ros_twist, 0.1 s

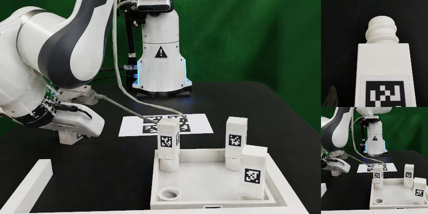R 341 -202 22, -64 30 -71, 43 90 0, 61. Camera 991 -19 283, -95 1 -31, 2 100 -3

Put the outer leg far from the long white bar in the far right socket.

twist: {linear: {x: -0.002, y: 0.006, z: 0.003}, angular: {x: 0.02, y: -0.03, z: -0.01}}
gripper: {position: 0.056}
